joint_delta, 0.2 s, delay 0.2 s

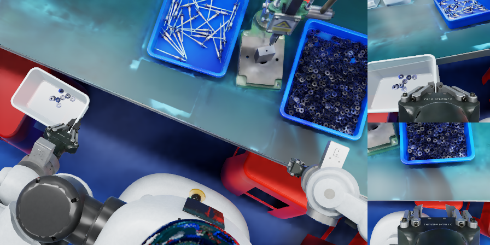R joints 26 26 -91 139 140 -10 68, 292 -199 110, 24 1 -97, 3 -100 0, 51. L joints 153 -70 -59 -132 -25 9 4, 174 384 51, 71 3 -71, -9 -99 -13, 3. Camera 92 39 1241, 16 7 -99, 42 -91 0

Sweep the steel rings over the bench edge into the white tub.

R502501497500500502499501 L358594447499408669473497
